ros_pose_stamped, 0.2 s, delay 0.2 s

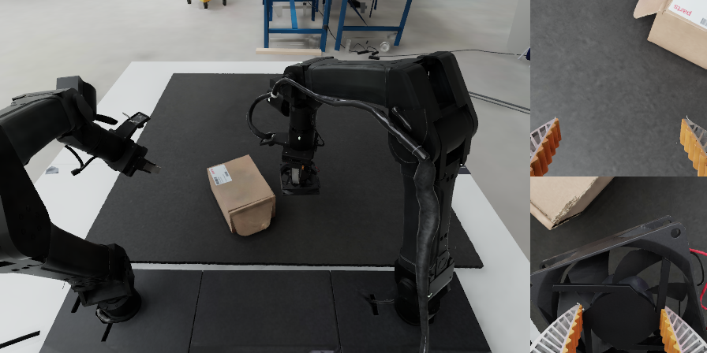R 292 -77 133, -3 -2 -100, 96 -28 -2, 48. L 275 283 177, 44 -34 -83, -59 -81 2, 70. Camera -214 -10 626, 70 2 -71, 2 -100 -1
right_pose: {position: {x: 0.2916, y: -0.0766, z: 0.1329}, orientation: {x: -0.800, y: -0.600, z: 0.017, w: 0.002}}
right_gripper: {position: 0.0480}
left_pose: {position: {x: 0.2748, y: 0.2833, z: 0.1766}, orientation: {x: 0.911, y: -0.294, z: 0.273, w: 0.098}}
left_gripper: {position: 0.0696}

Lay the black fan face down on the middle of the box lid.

right_pose: {position: {x: 0.2953, y: -0.0133, z: 0.1463}, orientation: {x: -0.804, y: -0.594, z: 0.021, w: 0.010}}
right_gripper: {position: 0.0039}
left_pose: {position: {x: 0.2748, y: 0.2836, z: 0.1765}, orientation: {x: 0.911, y: -0.294, z: 0.273, w: 0.098}}
left_gripper: {position: 0.0698}
